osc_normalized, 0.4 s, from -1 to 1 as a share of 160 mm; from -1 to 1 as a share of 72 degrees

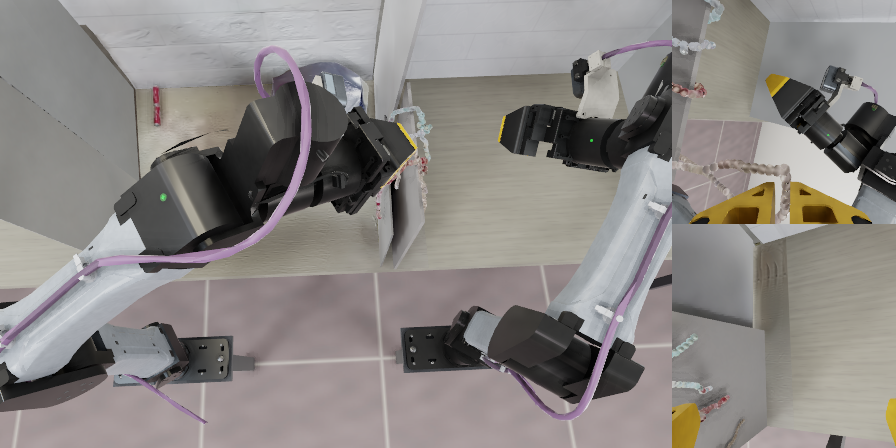R 274 -329 291, 52 31 -79, -1 -93 -37, 93. L 196 -114 422, 41 -79 -46, 22 -40 89, 3. Camera -28 -31 878, 30 -2 -95, -5 -100 0

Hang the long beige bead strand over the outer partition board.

[0.000, 0.000, 0.000, 0.000, 0.000, 0.000, -1.00, 0.000, 0.319, -0.428, 0.047, 0.110, 0.103, 1.00]
